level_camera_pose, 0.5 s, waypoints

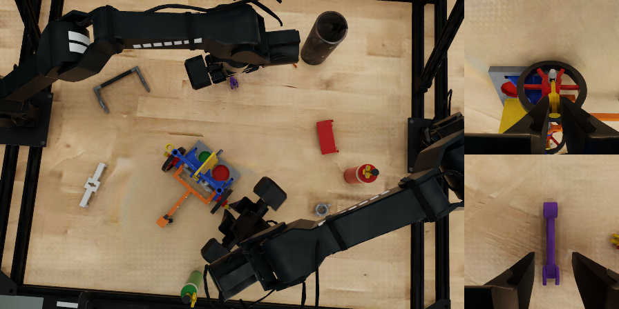R -5 702 282, -7 97 24, 95 -1 32, 28. L -5 683 -29, -38 87 32, -65 -1 -76, 8. Camera 756, 0 99 12, 100 0 0
R499676321493597524595499532028 L499671243462587532435499424008

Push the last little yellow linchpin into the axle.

R499676320492597524595499532029 L499673243462587532435499424000
